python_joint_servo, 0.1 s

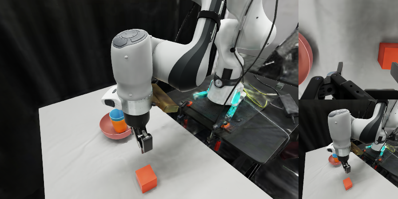R joints 4 20 4 -122 -10 141 21, 560 70 129, -2 -6 -100, 8 99 -6, 80. Camera 698 369 528, -43 -70 -56, -84 54 -3
arm.servo_j([0.074, 0.354, 0.069, -2.130, -0.169, 2.457, 0.373])
arm.gripper.move(0.080)

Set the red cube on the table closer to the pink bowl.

arm.servo_j([0.105, 0.433, 0.085, -2.067, -0.148, 2.494, 0.429])
